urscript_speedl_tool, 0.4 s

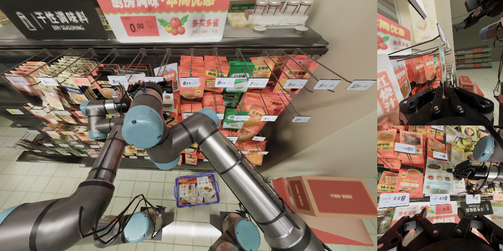R -147 299 412, -18 32 93, -98 -4 -18, 88. L -211 485 479, 97 13 21, 20 13 -97, 5. Camera 1854, -2 83 56, 100 2 0

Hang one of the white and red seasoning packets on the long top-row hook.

speedl(in_tool([0.000, 0.000, 0.000, 0.00, 0.00, 0.00]), a=5) # right
rq_move(0) # right
speedl(in_tool([-0.005, -0.009, 0.005, -0.02, 0.00, -0.13]), a=5) # left
rq_move(255) # left
